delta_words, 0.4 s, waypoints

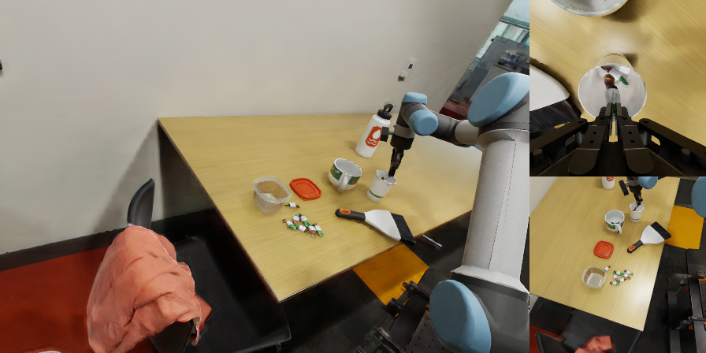R 679 522 1011, 22 97 -9, 36 0 93, 4. Camera 661, 17 56 81, 96 -29 0

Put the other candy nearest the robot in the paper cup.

R down 36 near 2 tipaway 0 close 4
